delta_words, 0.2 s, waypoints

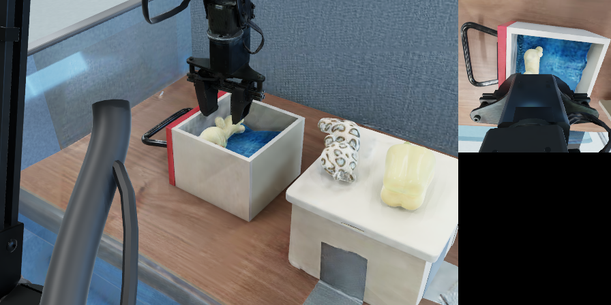R -6 350 581, 0 100 -1, 86 -1 -51, 36. Camera 449, 0 58 81, 100 0 0

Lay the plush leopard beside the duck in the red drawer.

R right 29 up 32 near 22 tipaway 1 ccw 3 open 15
